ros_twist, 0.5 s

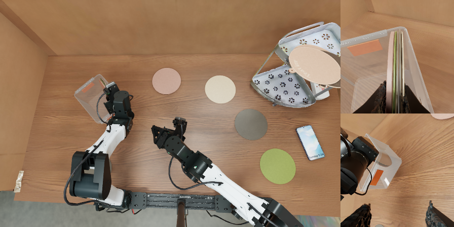R 295 85 189, 63 61 -49, 2 -64 -77, 51. L 470 334 137, 68 61 -40, 58 -78 -21, 14. Camera 152 -10 945, 27 7 -96, 3 -100 -6

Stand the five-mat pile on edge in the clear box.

right_twist: {linear: {x: 0.000, y: 0.000, z: 0.000}, angular: {x: 0.00, y: 0.00, z: 0.00}}
right_gripper: {position: 0.051}
left_twist: {linear: {x: 0.003, y: -0.002, z: -0.004}, angular: {x: -0.01, y: 0.02, z: 0.01}}
left_gripper: {position: 0.000}
